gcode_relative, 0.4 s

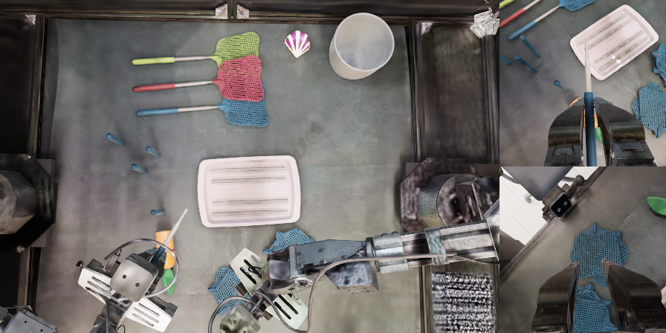R -179 -40 117, -43 28 -86, 70 71 -11, 25. L -90 125 175, 55 -33 -77, -51 -86 1, 10. Camera 0 -9 854, 10 -4 -99, 1 -100 4

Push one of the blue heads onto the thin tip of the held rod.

T1 G91 G1 X-14.1 Y15.2 Z-20.0 A3.4 B-1.5 C0.6 S25.6
T2 G91 G1 X0.0 Y0.0 Z0.0 A0.0 B0.0 C0.0 S0.0
